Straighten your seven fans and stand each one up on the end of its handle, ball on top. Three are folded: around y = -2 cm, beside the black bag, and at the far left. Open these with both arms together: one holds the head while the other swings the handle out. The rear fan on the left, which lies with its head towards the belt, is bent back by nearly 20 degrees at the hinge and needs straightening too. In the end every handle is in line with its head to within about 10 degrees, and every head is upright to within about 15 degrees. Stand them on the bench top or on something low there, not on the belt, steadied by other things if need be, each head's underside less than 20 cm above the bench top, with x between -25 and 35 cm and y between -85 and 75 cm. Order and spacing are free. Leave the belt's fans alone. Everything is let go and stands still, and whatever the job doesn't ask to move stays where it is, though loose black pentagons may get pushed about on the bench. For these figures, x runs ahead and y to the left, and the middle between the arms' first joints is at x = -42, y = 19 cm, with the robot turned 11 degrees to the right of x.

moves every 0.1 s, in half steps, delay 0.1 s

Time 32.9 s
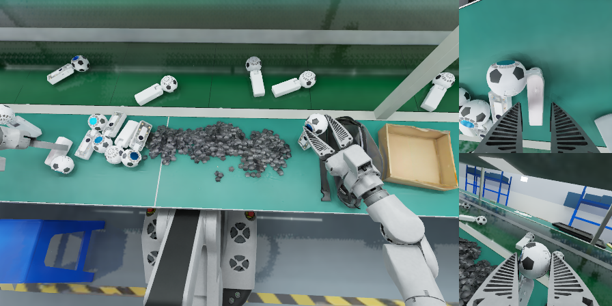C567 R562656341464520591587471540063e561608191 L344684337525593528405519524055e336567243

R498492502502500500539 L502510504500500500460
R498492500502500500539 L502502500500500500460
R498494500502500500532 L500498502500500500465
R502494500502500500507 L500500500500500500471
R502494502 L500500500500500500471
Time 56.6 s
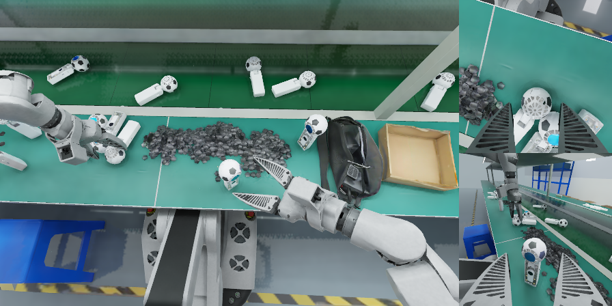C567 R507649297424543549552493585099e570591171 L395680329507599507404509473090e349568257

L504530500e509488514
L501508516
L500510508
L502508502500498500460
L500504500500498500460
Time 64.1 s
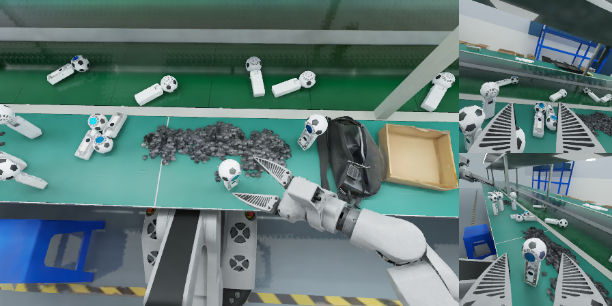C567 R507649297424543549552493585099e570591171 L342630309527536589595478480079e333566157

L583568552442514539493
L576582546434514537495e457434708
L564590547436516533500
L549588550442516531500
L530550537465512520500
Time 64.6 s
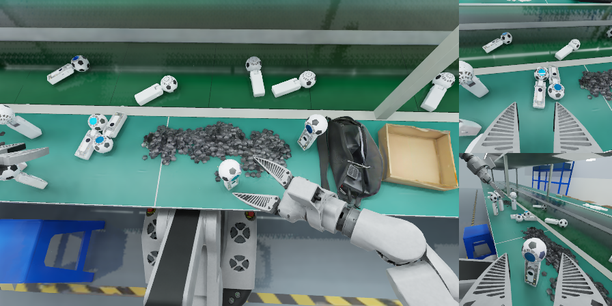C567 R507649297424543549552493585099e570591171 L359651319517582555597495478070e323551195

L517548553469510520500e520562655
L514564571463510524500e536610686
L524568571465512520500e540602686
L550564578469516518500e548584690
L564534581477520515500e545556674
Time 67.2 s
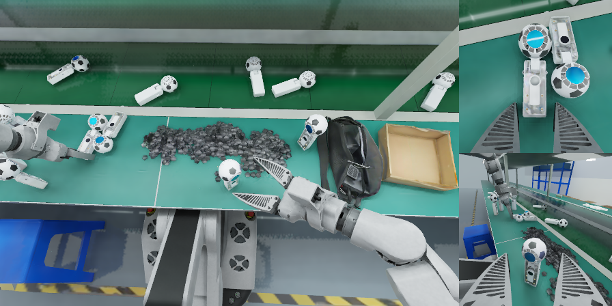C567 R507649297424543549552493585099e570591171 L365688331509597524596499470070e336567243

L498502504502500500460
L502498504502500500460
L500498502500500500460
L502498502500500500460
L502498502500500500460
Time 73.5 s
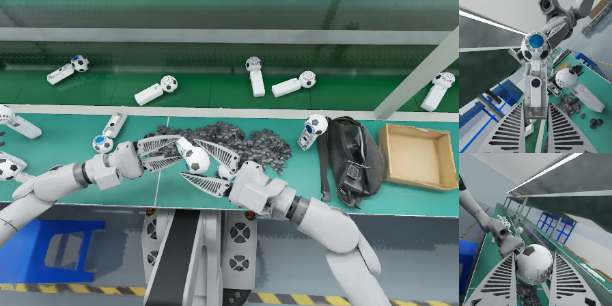C567 R473625302412506548540455580073e555612177 L464645318596501530519573435044e353605233

L500500500500500500523
L500502500500500500505
hold
hold
hold
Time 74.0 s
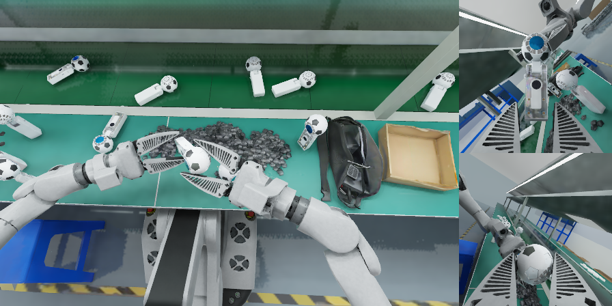C567 R473625302412506548540455580073e555612177 L465645317596501529519573435067e353605233

L488502499
L476502493
R511500511500502500490 L449502487
R523500525498506502490 L427504480
R554500547495514510490 L409514483490486505500
R579504564493520516490 L399520485482476509500
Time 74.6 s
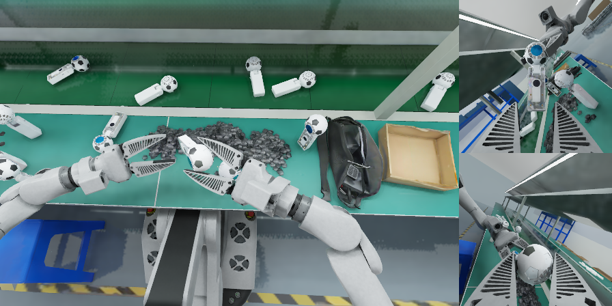C567 R477626305414506550543457579073e554613178 L454644315595500531521573435067e348602229

R601508563495526518490 L395540483469462512508
R611508554497528522490 L391550488460452510508
R616516542491530516490 L397564477454448508510
R618520536485530511490 L399566477452446506507
R617532524472530501490e518476459 L407568475454446502508
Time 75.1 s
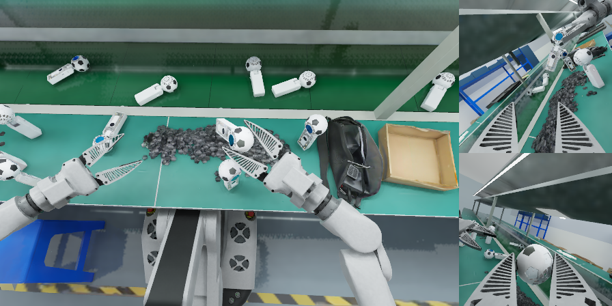C567 R503628318427497569566471569073e552614178 L425648318574517565548555431078e330585206

R617542516464530494490e534458450 L413568476456446498506e481444449
R606546503451530488490 L415566482456446494508e493484434
R602554493443530483490 L415574482455442488506
R587562480435528479490 L416568496461440486505
R581568470433528479490 L417556514465438484500
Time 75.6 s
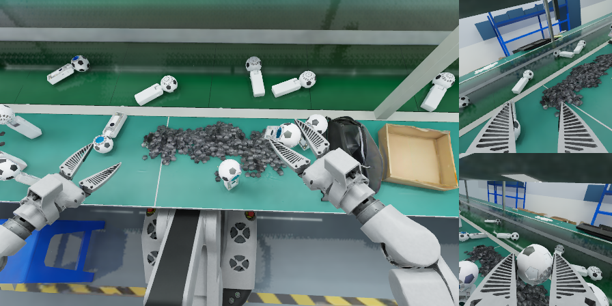C567 R535636323452532582583488554073e563601169 L401662318536542584583527451090e326575195

R572570458437526483490 L424550536471442483500e523576487
R572568452441526485490 L434546549477448483500e534590502
R554550463461520488490 L456528548487464487500
R535526476480512491490e507496524 L474514541496478492500
R517510489492506496490 L487508521498490498500
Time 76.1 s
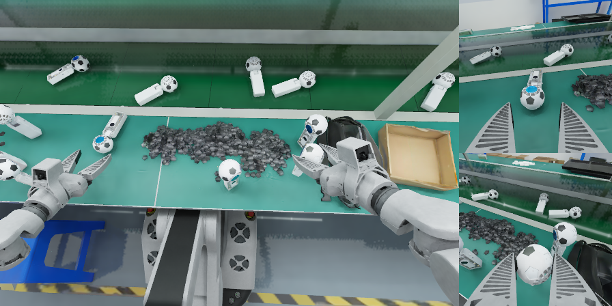C567 R552651313474571565593500537073e573587175 L384675326506557582599508488091e331590193

R508498502 L494500508
R502498502
hold
hold
hold
hold
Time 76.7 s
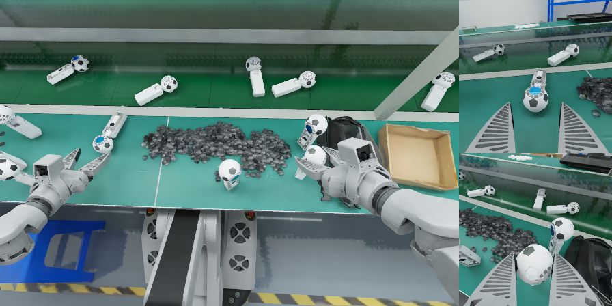C567 R553652312476573564593500536073e573588176 L383675327504558581599507490091e332593195

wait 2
L501506510498498498500
L501514520
R502510500 L502522532498496496500
R502520498500500502490 L502526540
R504522502 L502522540
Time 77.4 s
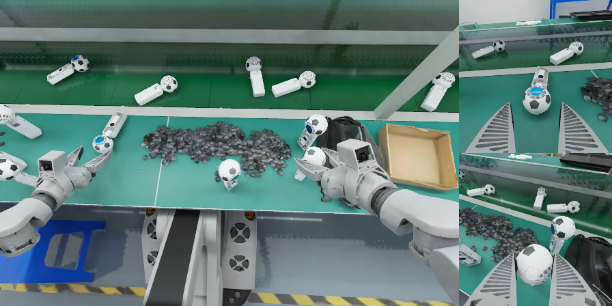C567 R553653312476573564594500535073e573588176 L383679331503560580600505492091e334595198

R502522502 L502518538500500500500
R500516502 L502518536
R500508504 L502518534
R500502504 L501514526
R500498504 L503508520
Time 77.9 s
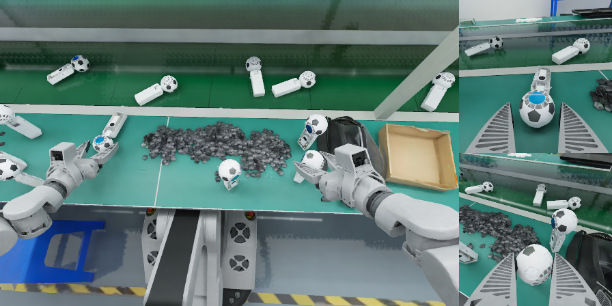C567 R553658311475573564594501535073e572589175 L383685340503560580600505493091e338600204

R500498504502498502528 L503504512500500500460
R500498504502498502528 L502502504500500500460
R500498502502500500525 L502502500500500500460
R500500500500500500505 L504502498500500500460
L504502498500502500460
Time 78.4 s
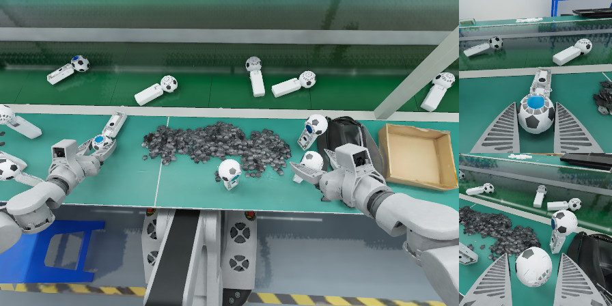C567 R553658312475572564593501536098e572589175 L383685342502560580600505493070e339601206

L504502498500502500460
L504502500
R502494494 L502490498
R503486488 L500480498
R509472472 L490452491499510514490
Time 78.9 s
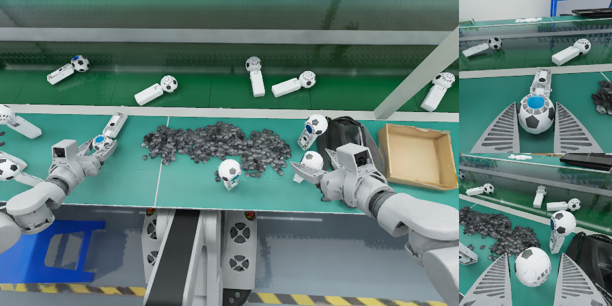C567 R554656312475572565593501536099e572589174 L383684342503560580600505493070e338599206

R512466455 L481430481495520528490
R513468447 L471424477492534544490
R513470447 L461428478491542557490
R510480459 L455436488491548563490
R506490470 L454438500491550563490
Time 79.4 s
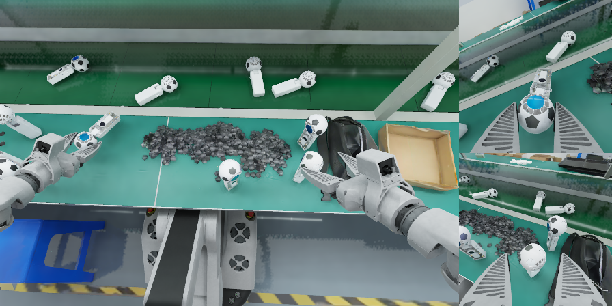C567 R557646303475572565593501536099e571587167 L377669337502566575587535467070e329581210

R503498484 L450444509491550561490e490400533
R502504492 L451444515491550559490e497414524
R500504494 L456458510489548555490
R500502494 L457456518491548553490
R500502496 L457446530493550550490
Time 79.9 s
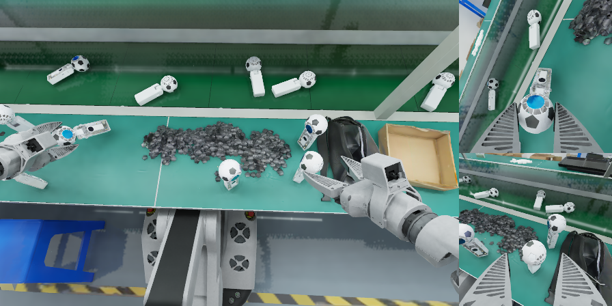C567 R558645301474572565593501536099e570587165 L366659337499574568535564431070e326558217

R502502496 L463466520488552547490
L464490510486552545490
L464502508484552545490
L465494518484556545490
L464478536488558545490
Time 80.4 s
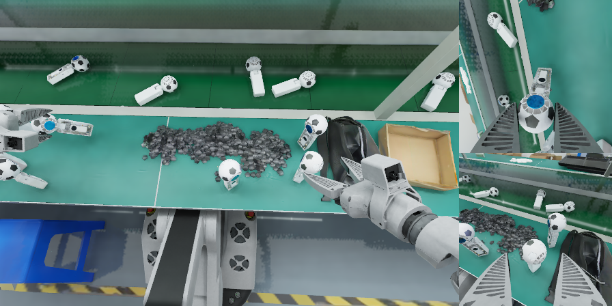C567 R558645300475572564593501536099e570587165 L355652342496579561471557423070e326555217

L462470550490560543490e503542528
L467472556490560543490e508554544
L473496557488562541490
L477500567488562537490
L485490565493544524490
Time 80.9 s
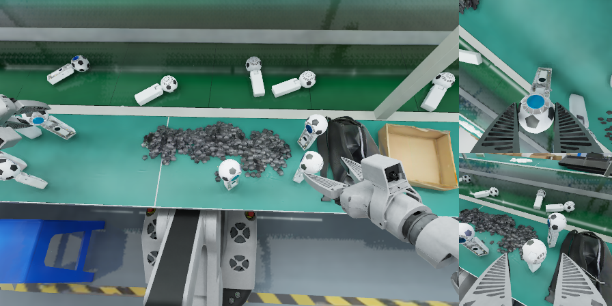C567 R558645300475572564593501536099e570587165 L344654352494585552418525449070e329563227

L499484552499528512490
L503490528500514504490
L505492510
L502496502
hold
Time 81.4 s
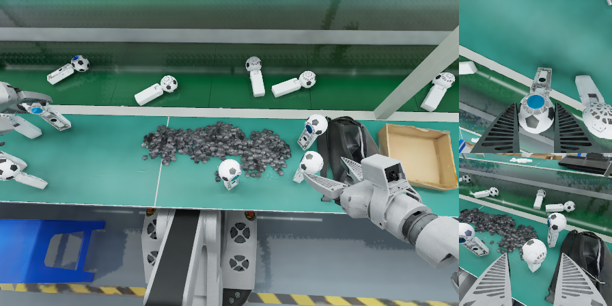C567 R558645300475572564593501536099e570587165 L343652360495586551408517464070e333564237

hold
L502508500502500500490
L502516498504500498490
L500520498
L496520498504498500490
L500514502
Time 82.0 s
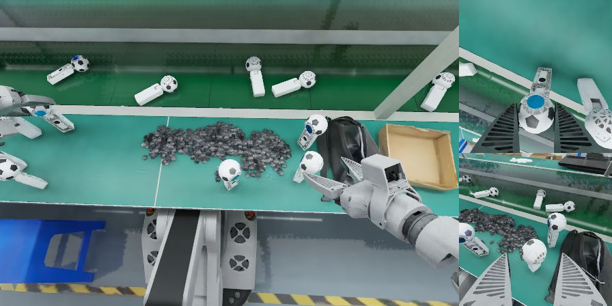C567 R558645300475572564593501536099e570587165 L344656360496585553408518464070e332565236

L498510500
hold
hold
L500498504502500500532
L500496504502500500532
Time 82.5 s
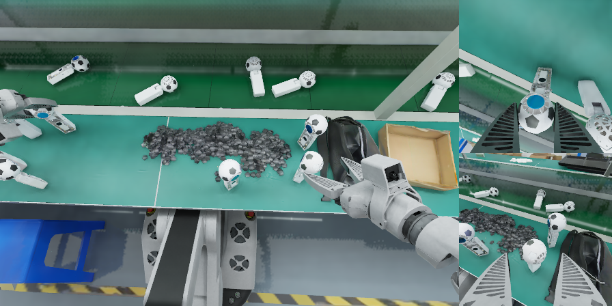C567 R558645300475572564593501536099e570587165 L344658359496584553409519464071e332566235

L498496502500500500527
L498498500500500500505
hold
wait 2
L502492494
L501482490
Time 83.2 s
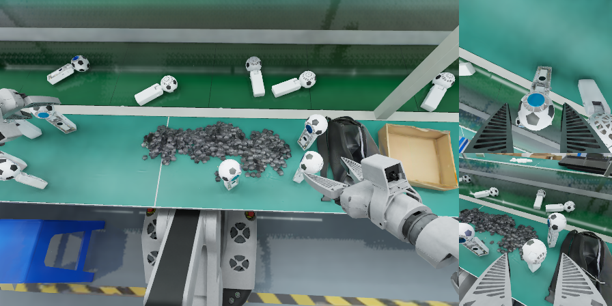C567 R558645300475572564593501536099e570587165 L343657360496584554409519464099e332565234

L501464476
L500450466
L496440460e484482461
L494434458e486482461
L502444452
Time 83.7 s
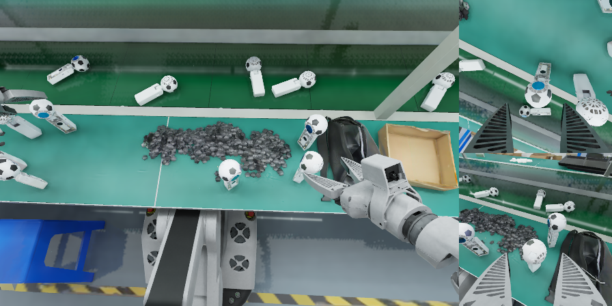C567 R558645300475572564593501536099e570587165 L344643354497583555409520464099e329560228

L500434460
L497444476
L495462486e498506492
L500480492e500518498
L508510492
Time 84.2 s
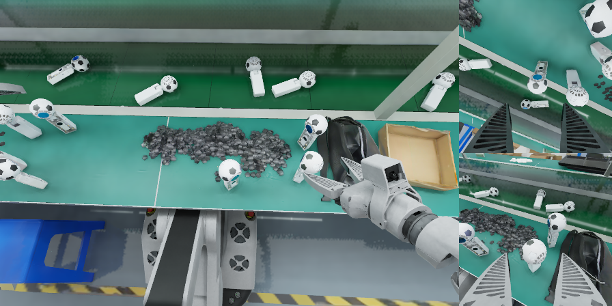C567 R558645300475572564593501536099e570587165 L343628348496583555409519464099e327555223

L504510496
L500504498
hold
hold
hold
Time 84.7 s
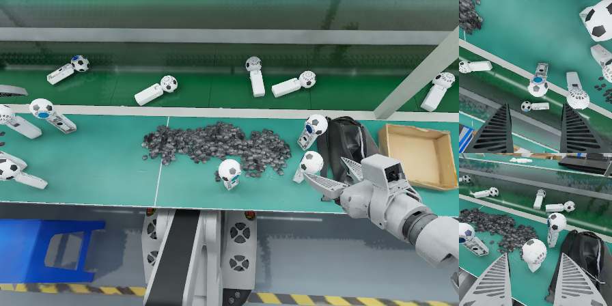C567 R558645300475572564593501536099e570587165 L344629347496584554409519464099e327556223

hold
hold
hold
hold
hold
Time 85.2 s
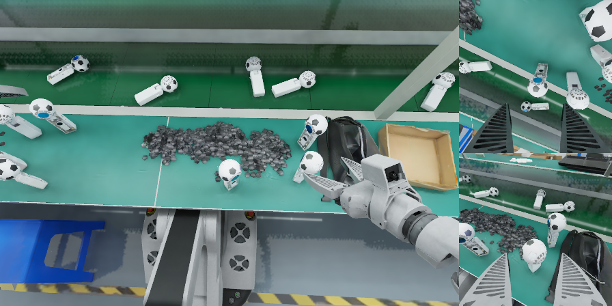C567 R558645300475572564593501536099e570587165 L344629347496584554409519464099e327556223

hold
hold
hold
hold
hold
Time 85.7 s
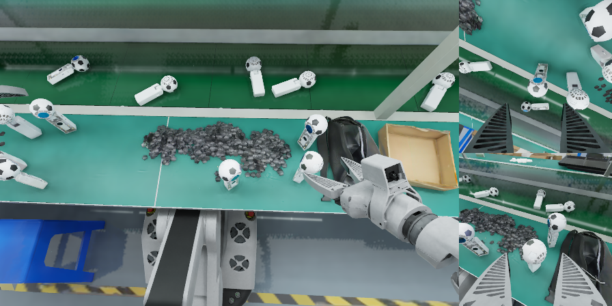C567 R558645300475572564593501536099e570587165 L344629347496584554409519464099e327556223

done
